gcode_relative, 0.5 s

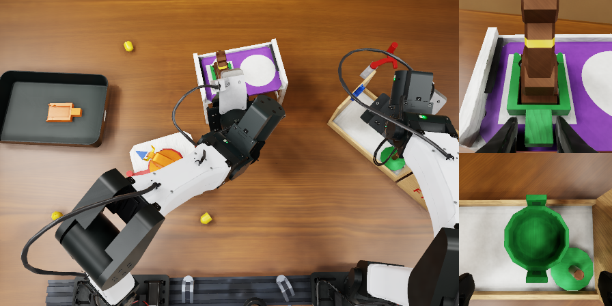R 333 -343 118, 35 -35 -87, -71 -70 -1, 91. L 404 25 139, 86 17 -48, 19 -98 -1, 30. Camera 29 22 903, 30 0 -95, -1 -100 0

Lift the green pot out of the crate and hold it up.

T1 G91 G1 X0.0 Y0.0 Z0.0 A0.0 B0.0 C0.0 S92.0
T2 G91 G1 X-26.2 Y-4.0 Z22.2 A0.0 B-0.4 C0.1 S30.3
